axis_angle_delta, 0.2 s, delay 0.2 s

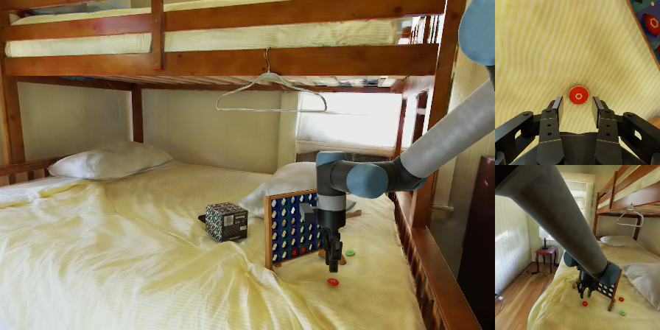R 551 -101 76, -9 -1 -100, 69 -72 -5, 36. Camera 187 589 484, 70 -69 -19, -69 -72 3

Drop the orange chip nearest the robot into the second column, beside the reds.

position: -0.4 -0.4 -3.7; rotation: -0.05 0.68 0.73 4.2; gripper: 3.6
